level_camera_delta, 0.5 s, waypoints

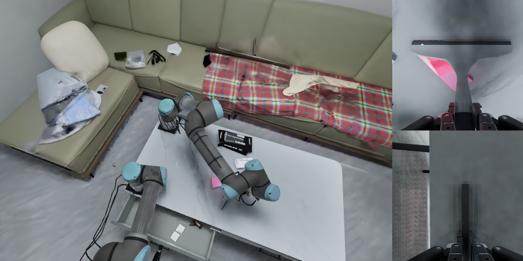R -225 1396 -78, 33 3 94, 1 -100 2, 11. L 199 1099 251, -46 83 31, -55 0 -83, 28. Camera 1453, 0 87 49, 100 0 0

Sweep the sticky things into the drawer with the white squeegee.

R500500500500500500489 L462496519502482505472
